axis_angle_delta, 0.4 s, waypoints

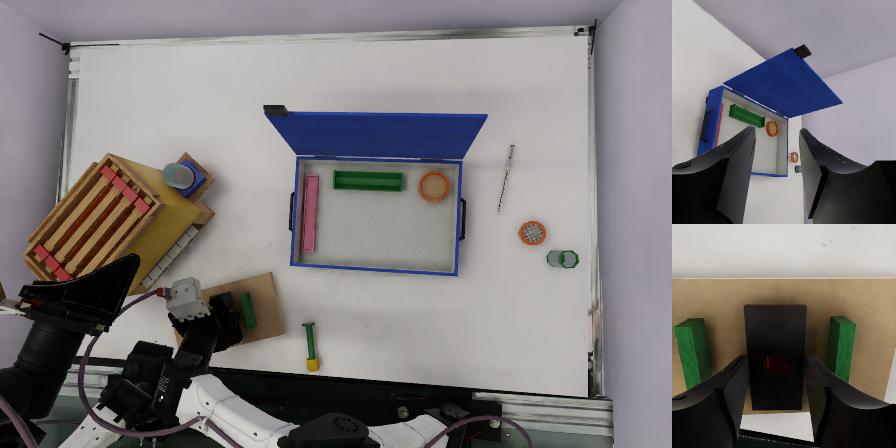R 174 148 47, 52 12 -85, 29 -96 4, 46. L 295 151 376, 94 -26 -20, 2 -56 83, 36. Camera 327 -194 896, 5 13 -99, 4 -99 -13

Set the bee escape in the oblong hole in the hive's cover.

right position: 0.1 0.8 0.2; rotation: 0.36 0.92 0.14 3.3; gripper: 0.0
left position: 0.0 0.0 0.0; rotation: 0.78 -0.62 -0.13 0.1; gripper: 3.7
